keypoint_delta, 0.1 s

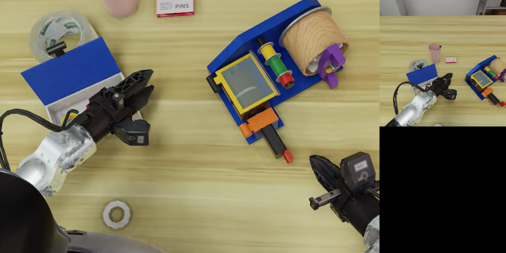R 70 806 199, -51 39 77, -85 -33 -41, 0. L -181 784 329, 63 33 70, 17 -94 29, 34. Camera 877, -14 94 31, 99 14 0

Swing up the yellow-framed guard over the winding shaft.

R500500500500500500500500500 L528519495517500482511492494
